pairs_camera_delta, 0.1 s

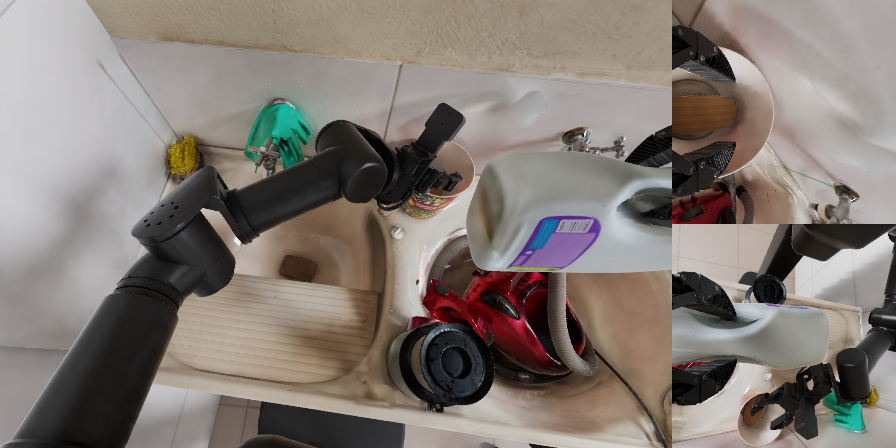R 340 -35 344, -49 42 76, 7 -85 52, 55. L 235 -132 714, 56 -21 80, 69 65 -31, 75. Camera 757, 0 -41 -91

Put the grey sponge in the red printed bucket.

R: rotation rx=+0.0 ry=+0.0 rz=+0.0 grip=-40 | L: position x=-39 y=+0 z=-41 rotation rx=-1.7 ry=-0.6 rz=-4.4
